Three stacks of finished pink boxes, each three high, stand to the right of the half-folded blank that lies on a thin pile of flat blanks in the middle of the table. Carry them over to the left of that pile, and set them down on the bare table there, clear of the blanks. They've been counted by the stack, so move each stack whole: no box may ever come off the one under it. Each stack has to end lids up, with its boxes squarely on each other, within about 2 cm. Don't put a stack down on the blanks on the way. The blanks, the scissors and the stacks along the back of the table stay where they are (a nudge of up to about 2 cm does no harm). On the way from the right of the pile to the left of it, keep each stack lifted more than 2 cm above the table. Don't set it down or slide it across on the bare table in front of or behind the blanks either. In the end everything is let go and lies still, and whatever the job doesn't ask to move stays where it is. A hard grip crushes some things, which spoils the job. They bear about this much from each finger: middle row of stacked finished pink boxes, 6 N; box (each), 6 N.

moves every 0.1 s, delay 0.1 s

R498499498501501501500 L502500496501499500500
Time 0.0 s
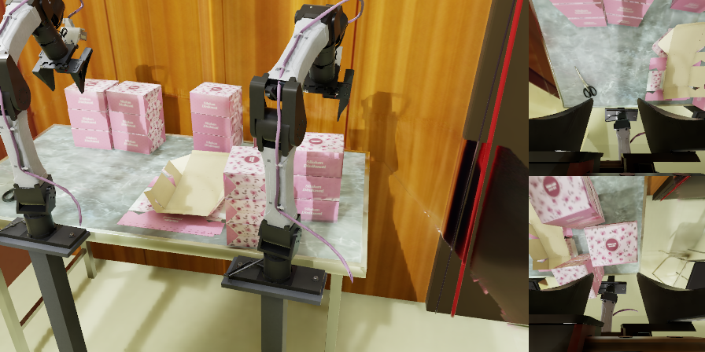C530 R534615521511588546598499478087 L363615572511589545598499478087

R496498496503502503500 L503499492502497501500
R494501493503504506500 L512504486503498500500
R492502490505506508500 L520506481506498500500
R493503488506508509500 L526510477507500499500
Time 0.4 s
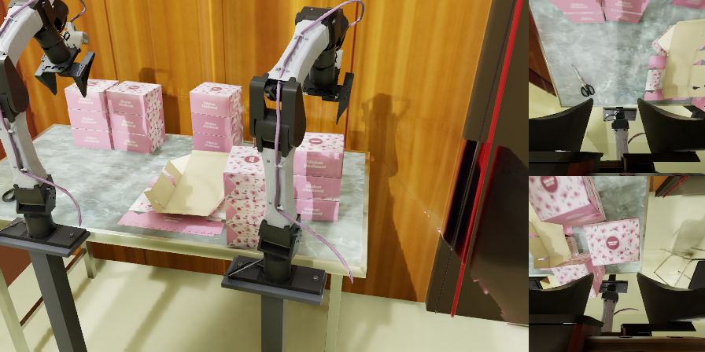C530 R533617520509589545597502477087 L366618569511589544598498478087

R492503488507508509500 L528513477508501499500
R493503490506507509500 L525513479507501500500
R493504490506507509493 L525514479508502499500
R494505491506507509493 L526515481509503499500
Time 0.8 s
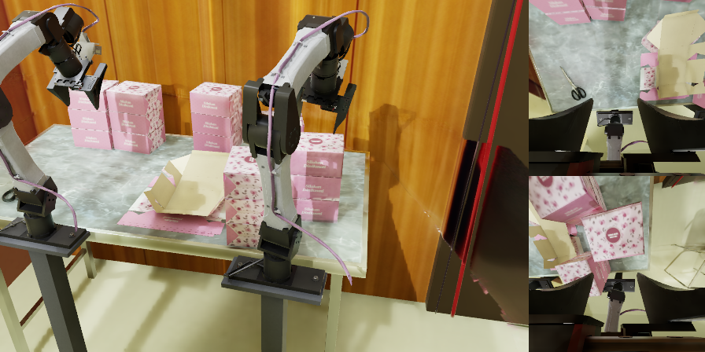C530 R531620515505588546595511469086 L377623561515586549596499472087

R493505491506507509500 L525514480509503499500
R493505491507507508484 L524514480509504498495
R493505491507507509484 L524515481510505498495
R493505491506507508491 L523514482510505498500
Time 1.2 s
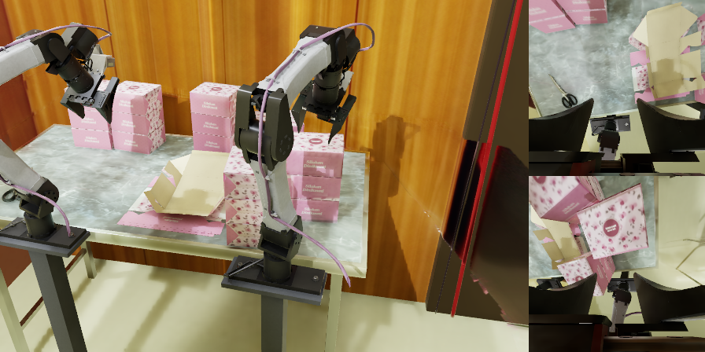C530 R530624511501588548591519463070 L387630554522581555593500463084

R494505492506507508483 L524514482511505497500
R494506492506508508484 L525514483512506496500
R495506493506508508491 L523514483511505496500
R494506494506507508484 L523513483511506497493
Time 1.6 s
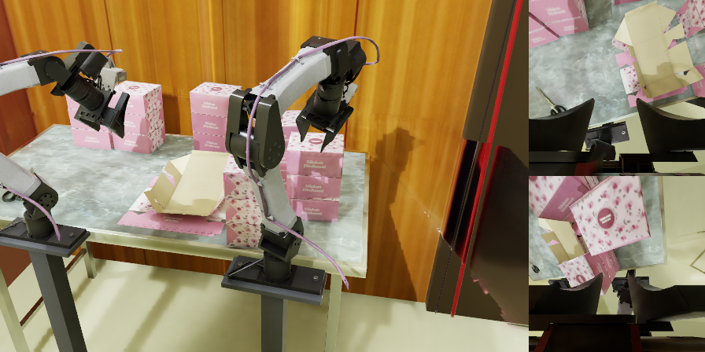C530 R528628507499587550586527456050 L398636546533573559587500451083

R494506494506507508484 L524514483511506497493
R494506494507507508491 L524514484512506497500
R495506495507508507483 L524513483512506497500
R495506496506508507484 L524513483513506497500
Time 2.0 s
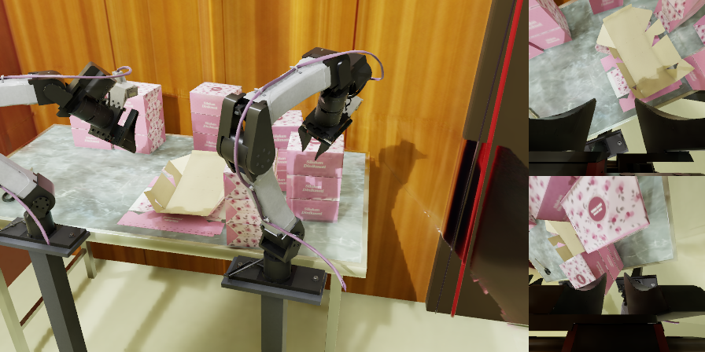C530 R527632503496585552579534450031 L408643538544566561580502440076

R494507496506508507491 L523512483513506497500
R495507497506508508488 L522512483513506498492
R495508497506508508488 L523513482514507500492
R495507498505508507495 L523513482514507500500
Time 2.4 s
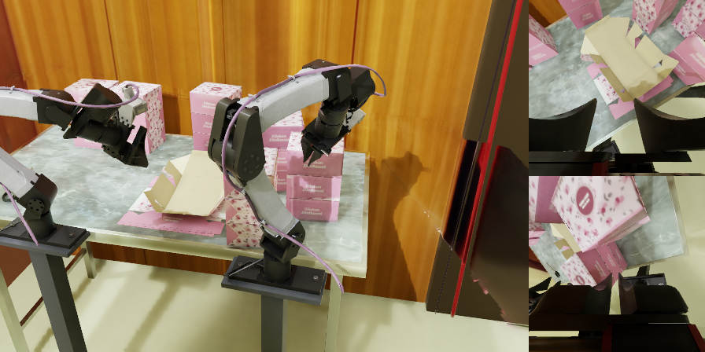C530 R525636500494584554572541444008 L419648530555556562572506430071

R495508499505508507496 L522514481515507501500
R495508499505508507500 L522513481516507502500
R496509499505508508500 L522513481517507503500
R495509499505508508500 L522511481517506503500
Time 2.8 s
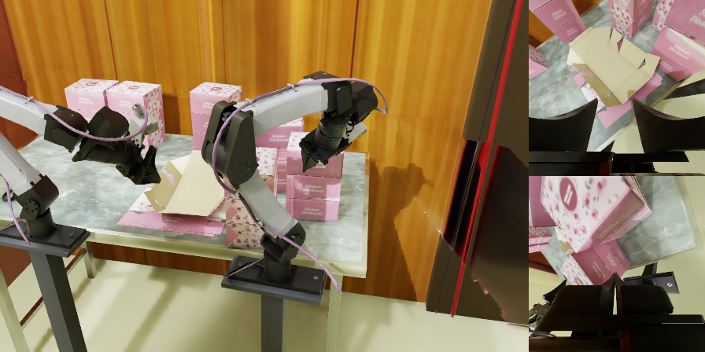C530 R524641498493583556564547439000 L429654521564547561563514423069

R495509500505508507500 L523509480516506502500
R495509501505508507500 L524508480516506502500
R497505502505506505500 L515506488513504502500
R497506502505506505500 L514506487512504503500
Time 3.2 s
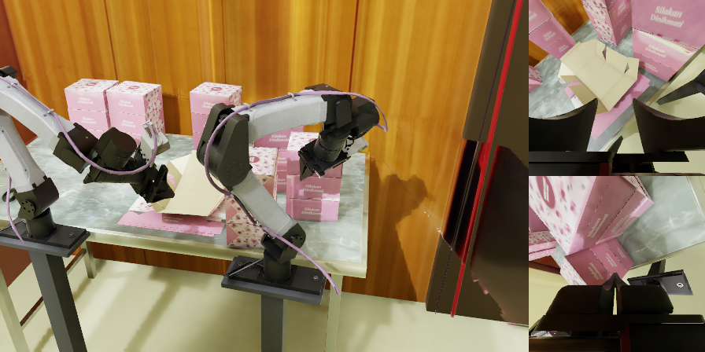C530 R522646497491581557555552435000 L439657512570539560556523420069

R497508502505506505500 L519505483511505501500
R496510501505507506500 L526507477512506501500
R497507502504505506500 L521504483511505501500
R496508502505505506500 L522502482510504500500
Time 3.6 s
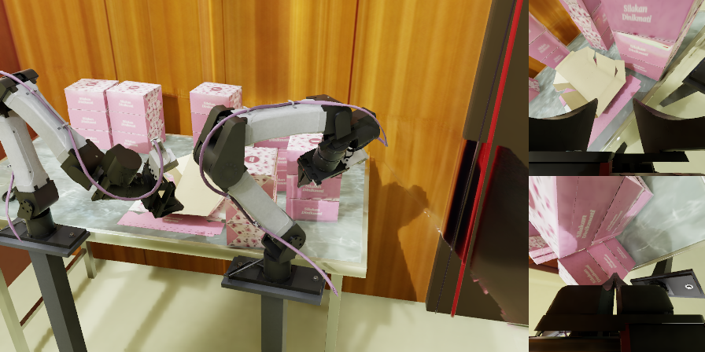C530 R520650496489580559548556433000 L446662505574534558550530419069

R496510503505506506500 L527500478509505498500
R495513502505507507500 L531504472510506498500
R496507503504505505500 L523500480508504499500
R497507503504505505500 L521499482507504499500
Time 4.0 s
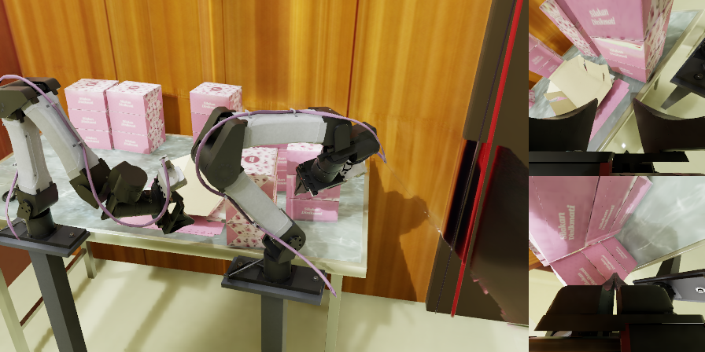C530 R519655496487579560540560431000 L453667498579528555544536418069

R497507503504504504500 L522495482505503496500
R497508503504505504500 L523497479504504496500
R498506503504504503500 L520498482504504498500
R499503503504504503500 L516496486503502498500
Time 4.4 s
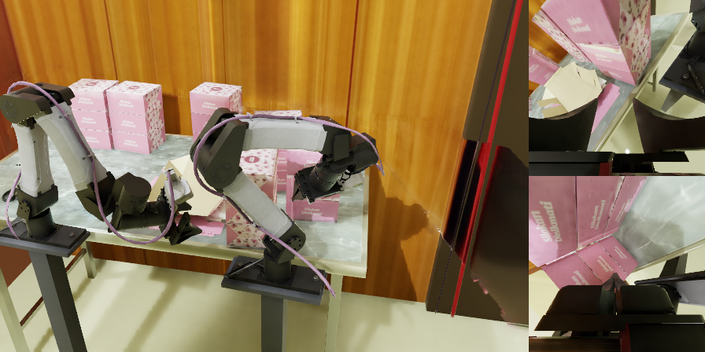C530 R517659495485578561535562430000 L458669492582525552541538417069

R499502503504503502500 L515494487502502497500
R500502504504502501500 L514494487501502496500
R500502503503502501500 L513495488501502496500
R500502503503502501500 L513495489501502497500
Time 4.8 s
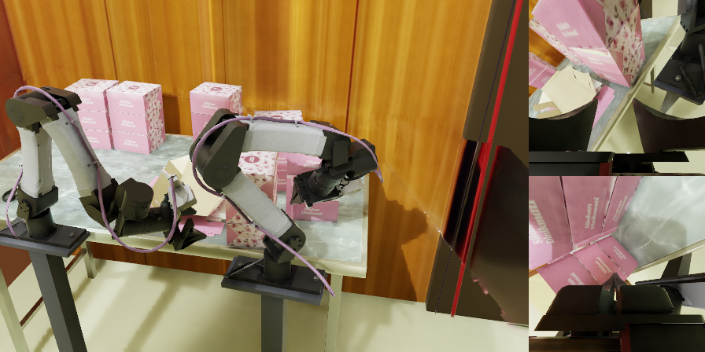C530 R516661495484577562533563429000 L461670489583523551540539417069

R500502503503502501500 L513495489500502497500
R500501503503502501500 L512494489500502497500
R501500503503502501500 L510495490499502497500
R501500502 L508496492499501497500
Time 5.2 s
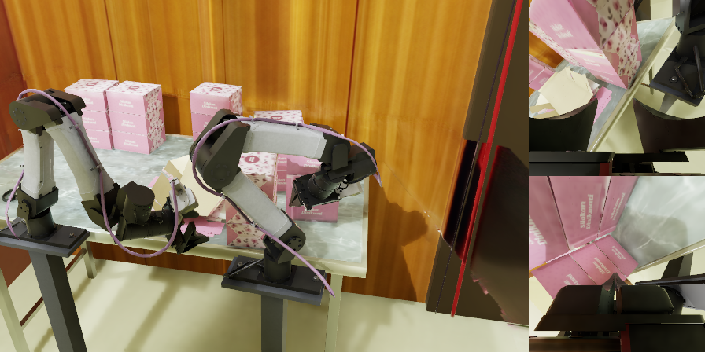C530 R516663495483577561532563429000 L463671488584522550540538417069

R502499503 L508495493499501497500
R502498503 L508495493
R502497503 L507494493
R502497503 L507494493
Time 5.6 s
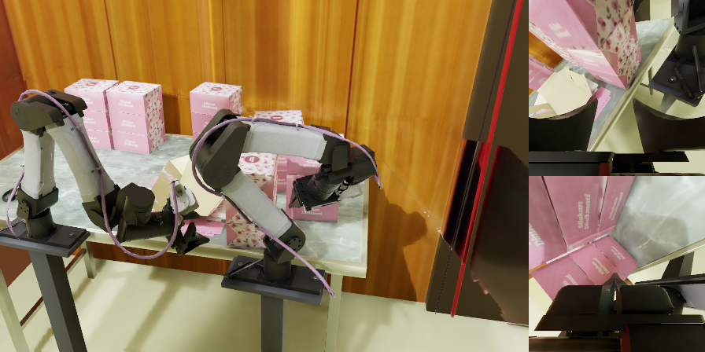C530 R516663495484577561530563429000 L463672488584521550540538417069

R501497503 L507494493
R501498503 L507494493
R501498503 L506494495
R501498502 L504496497
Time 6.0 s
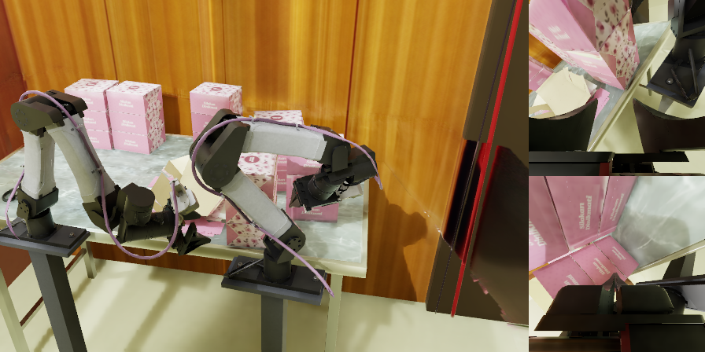C530 R516663495484576563530564429000 L464671487585521549540537416069

L502498499
hold
hold
hold
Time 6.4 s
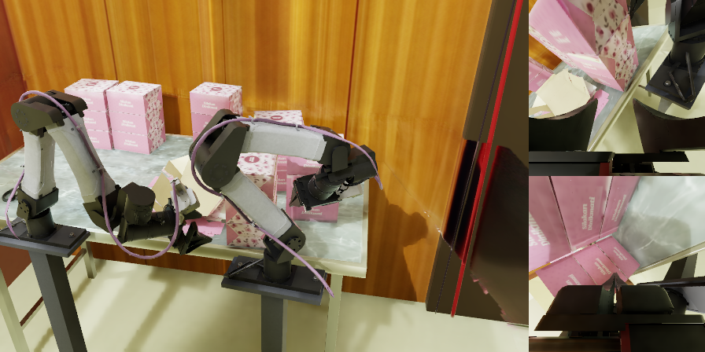C530 R516663495484575564530565430000 L465670486585520549540537416069

R500506503499499499500 L507504503500501501500
R498512506498498500500 L513508507
R494517506497499502500 L517512511500502502500
R491519506496499504500 L518514518501501503500
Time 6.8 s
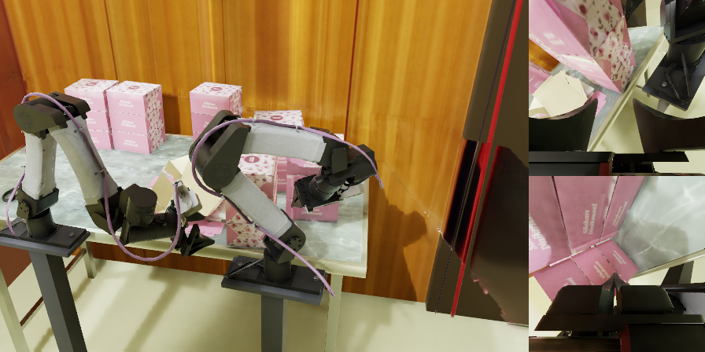C530 R517665497485575565533565432000 L467672486586520547538537415069

R493514503495501504500 L512509515
R494508500495501504500 L507505510
R497505498496501503500 L503501506
R498505498497501502500 L503500506
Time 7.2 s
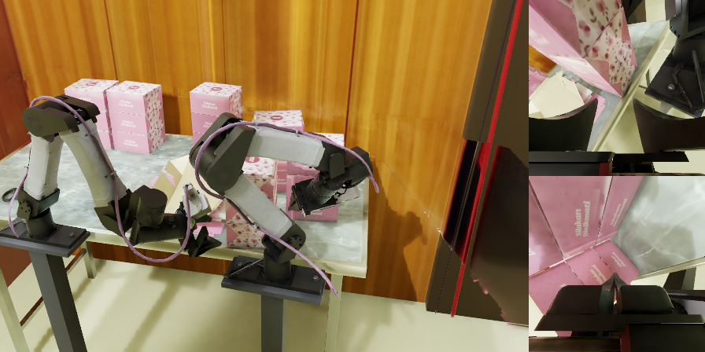C530 R515668499484575564533565432000 L470674488586522547537538415069

R498504499497501502500 L502501507
R498504499497500502500 L502501508
R498503499 L501502507
R499503499 L501501504
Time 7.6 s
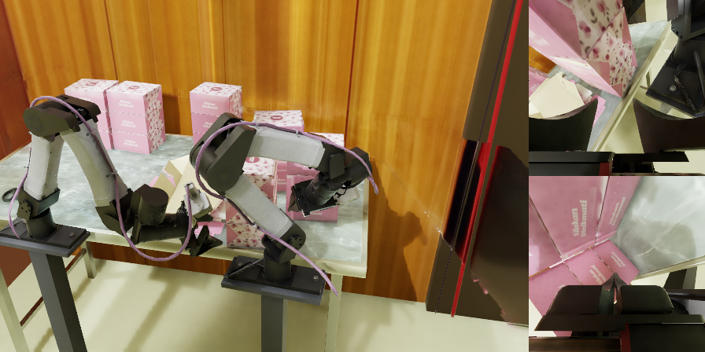C530 R515669498483576563532565431000 L471675489586522547537538415069

L501501502
hold
R497507503 L506504506500501500500
R495512506 L511508510
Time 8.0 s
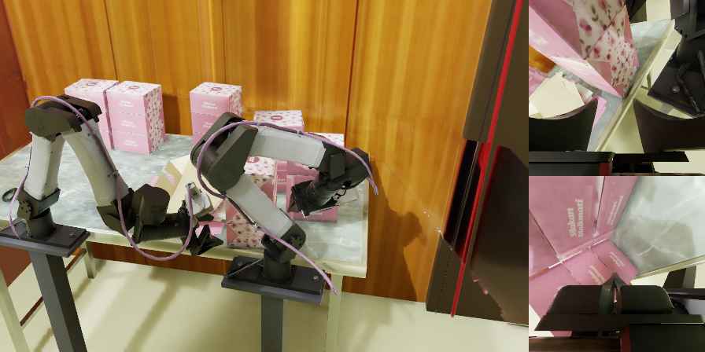C530 R515669498483576562532564430000 L471675490586522547537538415069

R492515506498499502500 L513511514500501502500
R491515506498500503500 L513512514500502503500
R492514505498501503500 L513510513500503502500
R492514504498501503500 L511509511
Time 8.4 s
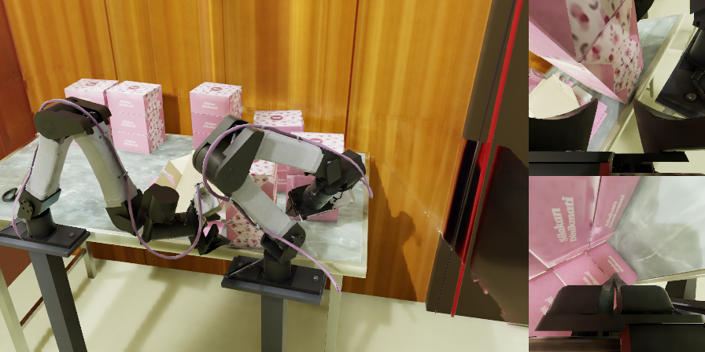C530 R513675501482576562534564431000 L475678495585523547537538415069

R494509503498501503500 L508507507
R494507502498501502500 L506505505
R495506502 L506503505
R496506501 L505503505
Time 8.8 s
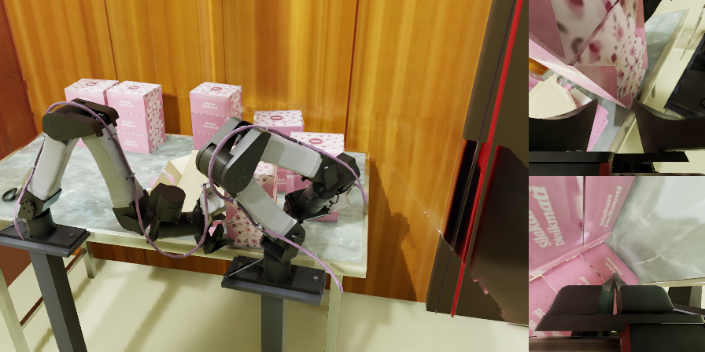C530 R511678502480577560533564430000 L478680499586523546536538415069

R497506501 L504503505
R497506502499500502500 L504503505
R497505501 L503502505
R497503501 L503502504
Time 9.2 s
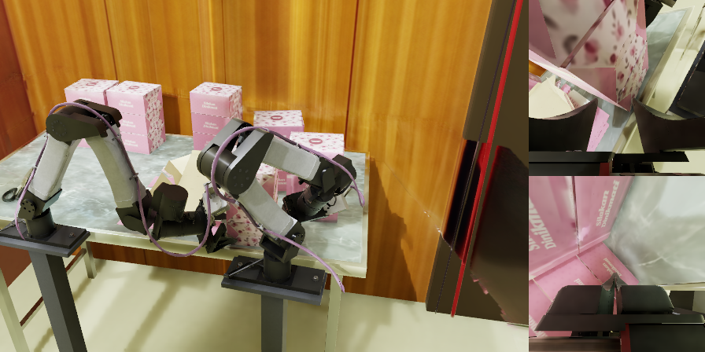C530 R510680503479577560533563430000 L479681500586523545535538414069

R497502500 L502501503
R498502501 L502501502
L501501502
R499501501 L501501502
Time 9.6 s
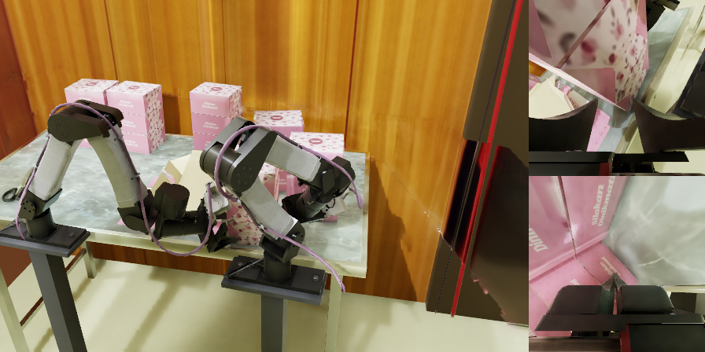C530 R509681503478577559532563429000 L480682501586523545535538414069

L501501502
hold
hold
hold
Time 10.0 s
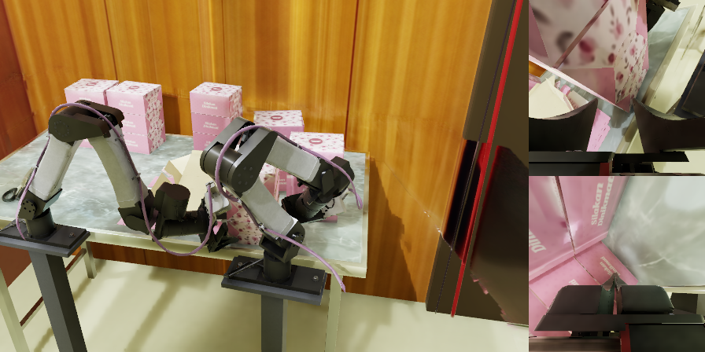C530 R509681503478578559531563429000 L480682502586524545535539414069

hold
R497499500501500500500 L500498500
R494498501 L501496499500501499500
R490497501502499501500 L503492495499502498500
R487497502502499503500 L504489492499503497500
R489494504503499504500 L507483489498504495500
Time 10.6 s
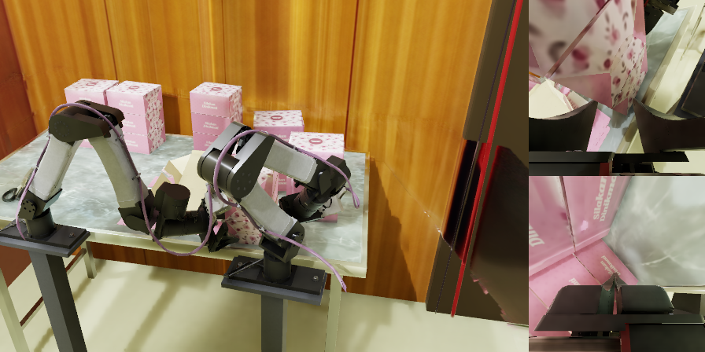C530 R507681503478577560533564430000 L480682502586523545534538414069

R490489505504499505500 L509477486497506494500
R492480505504499504500 L509465485498505492500
R493471506505499503500 L509453484498505491500
R493453505505499504500 L506436484498505491500
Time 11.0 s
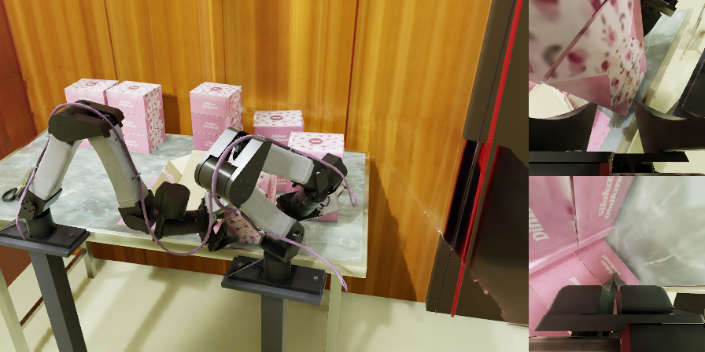C530 R506680504479576561533564431000 L480681502586523545535538414069

R491441504505499504500 L504424484498505492500
R488430506505500505500 L502416486498506492500
R486426507504501505500 L499413488498507492500
R483426510502502506500 L493422492499508495500
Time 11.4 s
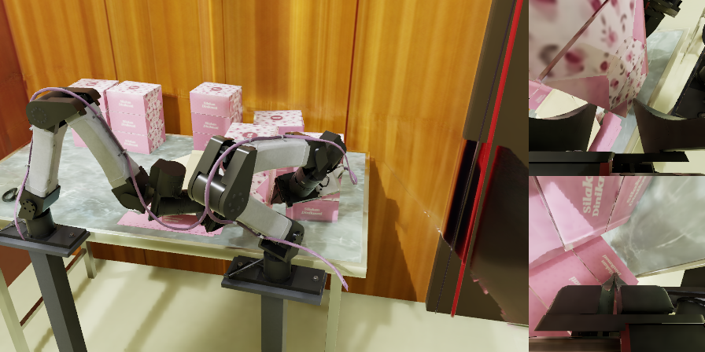C530 R504663503479576561532564430000 L479664502586522546535539415069

R481430512501504507500 L489432496499509497500
R478442516500504507500 L484449499498510498500
R476453519500505507500 L482461504498510499500
R471465523499504506500 L478471509498510498500
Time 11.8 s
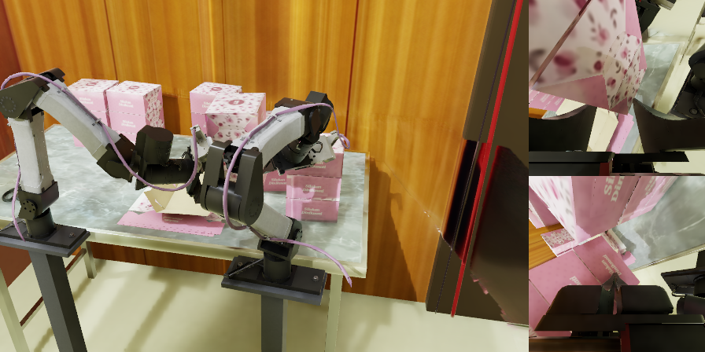C530 R499644507479576561532565431000 L473646505587523544533541415069

R468471527500502506500 L475480510499512498500
R476479519500503507500 L483490501499511499500
R476480520500502507500 L484493500499512500500
R471477524501499506500 L481496504499512501500
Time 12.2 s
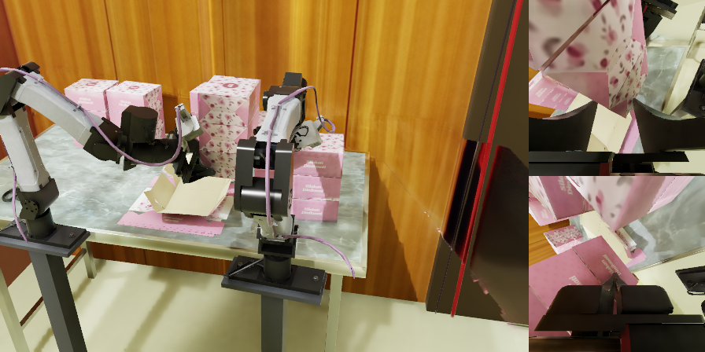C530 R492639514479577560531563429000 L467639513588520543532540414069

R470475524503497506500 L480497504499512501500
R468475525503497506500 L480496504499513501500
R466475526502496506500 L479497505499513501500
R468473525503495506500 L480498503499512501500
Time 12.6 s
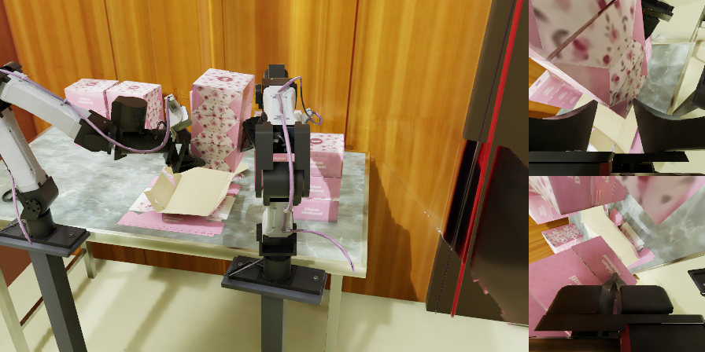C530 R485637521478579558533562429000 L459636521589521541531540414069

R466472526503494506500 L480498503499513501500
R464472527503494506500 L478499505499513501500
R466473526503494506500 L481500502499513501500
R464473525502494506500 L480501501498513501500
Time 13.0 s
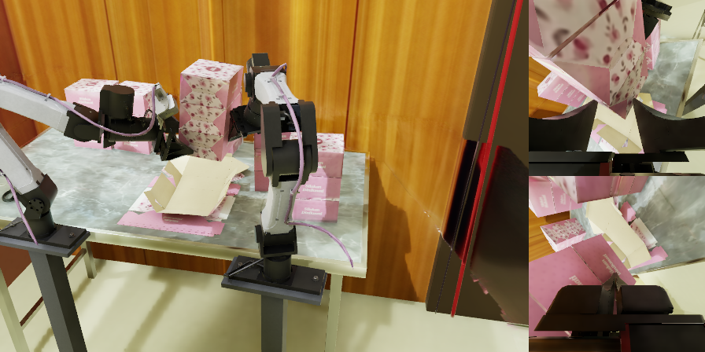C530 R476634530476579556536561430000 L451632530589520540530540413069

R462473526502494505500 L479502503498513502500
R465475522502494505500 L482503499498513502500
R465477522502494505500 L482504498498513502500
R462478523501493505500 L479506501498512502500
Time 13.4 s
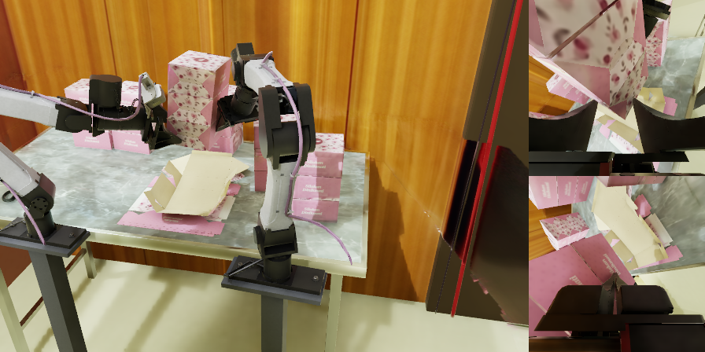C530 R468631538474580555539560431000 L443629538589520540530540413069

R465480519501493505500 L484507496498513501500
R464483519501493505500 L484510495498513501500
R461485520501493505500 L480513498498512502500
R464486518501493505500 L484514493498512502500
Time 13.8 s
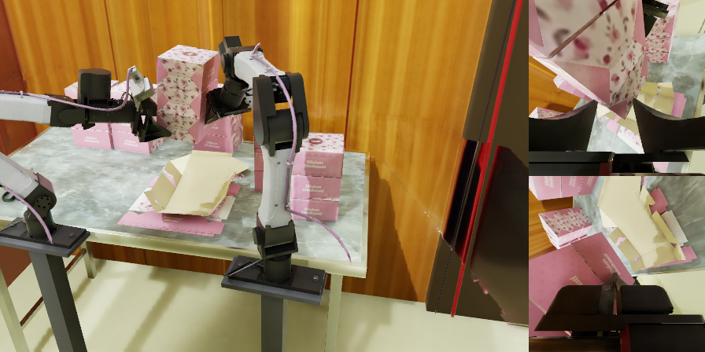C530 R460629546472580553543560432000 L435628546589520540530540413069

R463489518501493505500 L484516493498513501500
R460491519502493505500 L481518496498512501500
R463491516502493505500 L486518491498512501500
R462495516501493505500 L485520490498512501500
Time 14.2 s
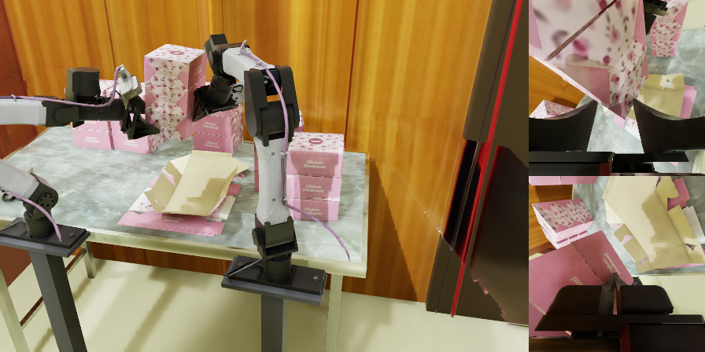C530 R451631552469581550546559434000 L426630552589520541531541414069

R459497517502492504500 L482522493498511500500
R462496515502493504500 L486521490498512500500
R462500514502492504500 L487525489497512500500
R460501516503492504500 L484526491498511499500
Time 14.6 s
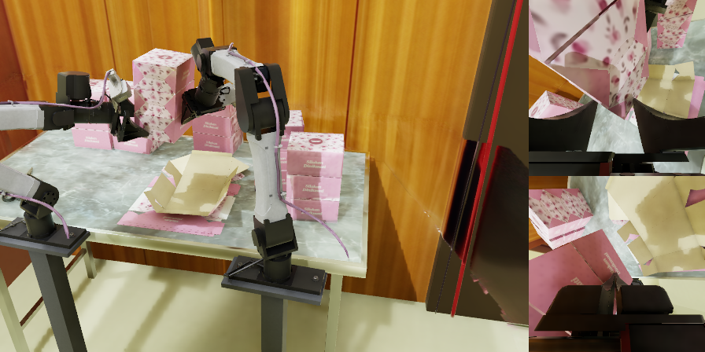C530 R443635557468582548550557435000 L418634557588521542531540414069

R461500514503492504500 L487525489498511499500
R461504513503491503500 L488528488498511499500
R459505514503491503500 L486528490498511499500
R460504513503491503500 L488528488498511499500
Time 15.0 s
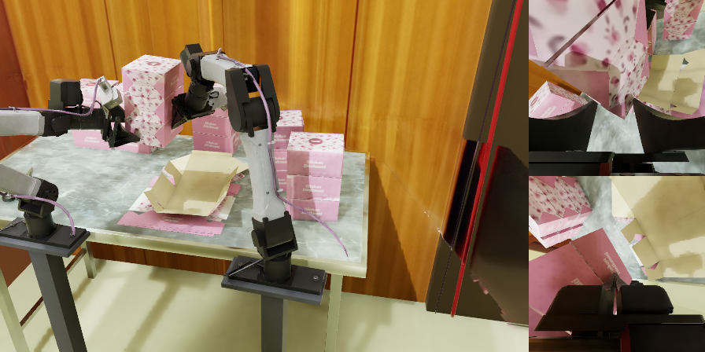C530 R434641562466582546554557438000 L409640561587521544533541415069

R459508512503491503500 L488529487498511498500
R458509512503490504500 L487530489498510498500
R459508511503490504500 L489529487498510498500
R458511509502490504500 L489531487498510498500
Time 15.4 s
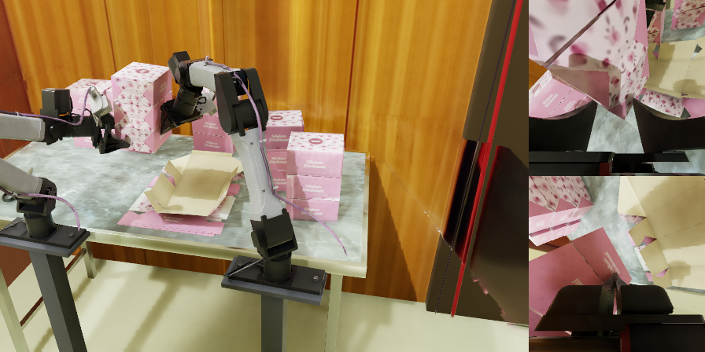C530 R425648567464583544558556441000 L400647566586520546536541416069

R456511508502489504500 L488533489498509497500
R458508507502489505500 L491530488498509497500
R458511505501489505500 L492532487497509497500
R458513505501488505500 L490532489498508497500
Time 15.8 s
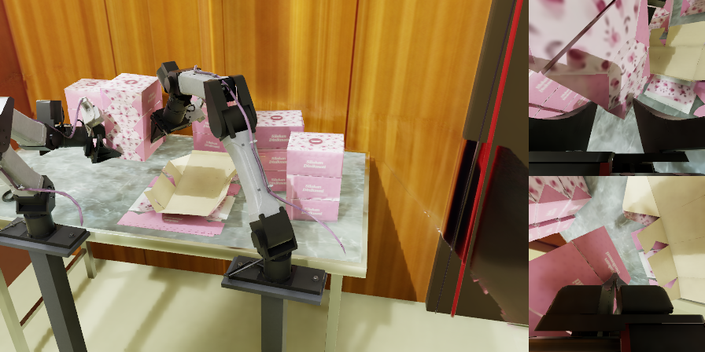C530 R417656571463583541562555444000 L392656569585521549538540417069

R462509503501489505500 L496528487498508496500
R463513502500489505500 L497529486498508496500
R464515503500489504500 L496531488498507496500
R465520502500489504500 L497535488496507496500
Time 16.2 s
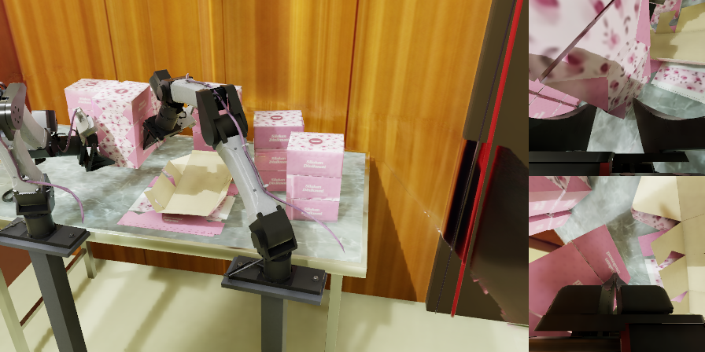C530 R410664575460583539565555448000 L385665573583520552541541418069

R467522500500489503500 L500535486496507495500
R472518499500491504500 L504529485498507495500
R475516498500491504500 L507526483497507495500
R478516495499492503500 L509521481496507495500
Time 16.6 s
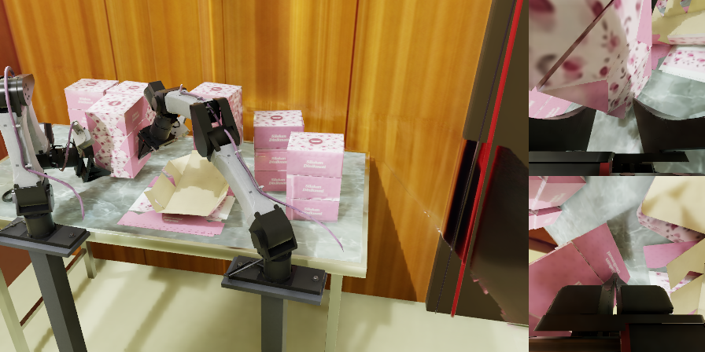C530 R404674577459584536568554451000 L380675576582521553542541419069

R480517493499493503500 L511518481497507495500
R484514491498494503500 L512513481497508495500
R485514490498495503500 L513510481496508495500
R487517489497495502500 L513506481497507496500
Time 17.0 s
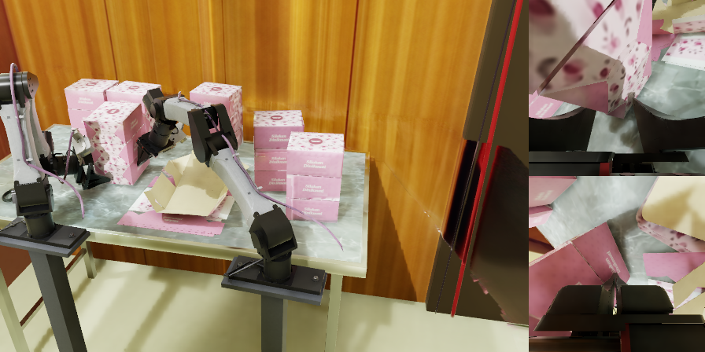C530 R403679578459584535569554452000 L378681576582521554543540419069

R490519488497496500500 L513506482496506496500
R497511496499498499500 L509505486496504497500
R503506501500500498500 L506505489496502498500
R507500506501501498500 L504504491496501499500
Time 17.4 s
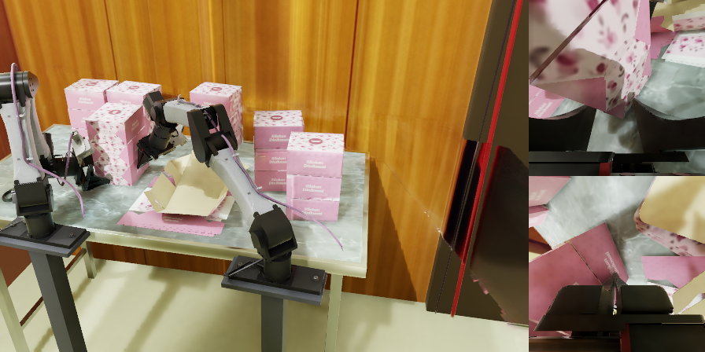C530 R403681578459584534570553452000 L378682576582521554543540419069

R511498509502502497500 L503505493496500499500
R512496511503502498500 L503504494497499500500
R512494509503502498500 L500500493
R511493506 L499499490498501499500
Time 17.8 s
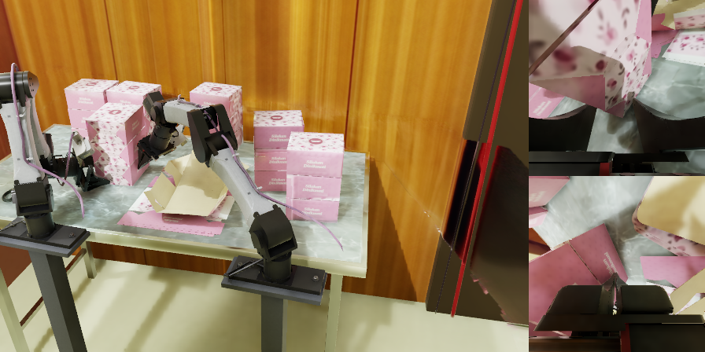C530 R403682578460585534570552452000 L377683576581522554544539419069

R512491505502501499500 L498496489
R511484505 L497492491502502500500
R511477506504500501500 L498491492504503500500
R511473507504500502500 L498489493505504500500
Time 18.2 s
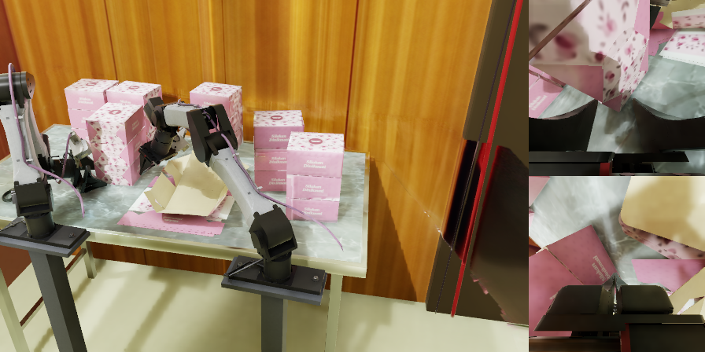C530 R405686576462587532571549450000 L376684574580523555545536418069

R509473508505500502500 L500490494504504500500
R509477509505501502500 L502489497506503500500
R508480509504501502500 L503491498505503500500
R508481509504501501500 L504494496502502499500
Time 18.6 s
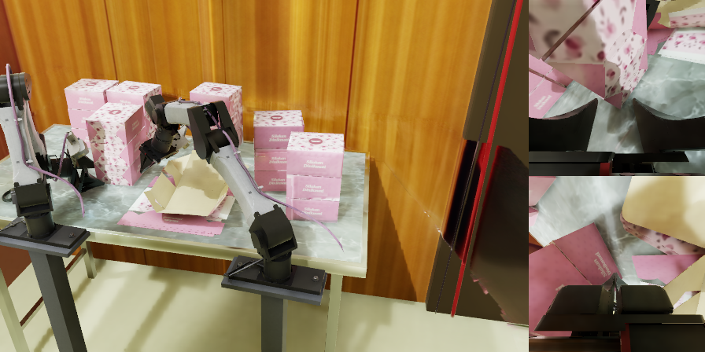C530 R405684576462586533571550451000 L374682573581523554544539419069

R508481510504501501500 L504496495
R508481510504501501500 L504495496
R507482508503500501500 L504497495
R504487505 L503499495
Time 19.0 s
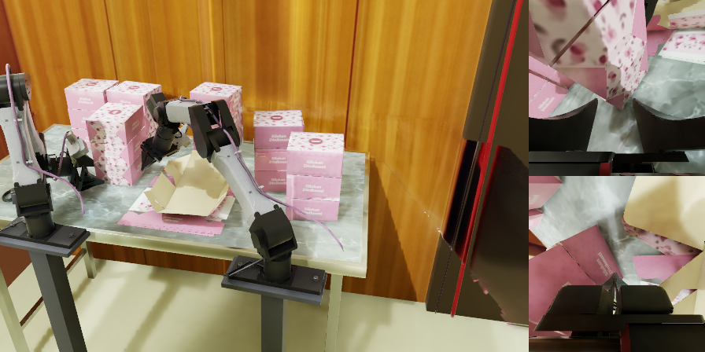C530 R407681577461586534570552451000 L374681574581522554543540419069

R501493502 L503501495
R499496500 L502502495
R498496501 L502503496
R498497501 L501502498
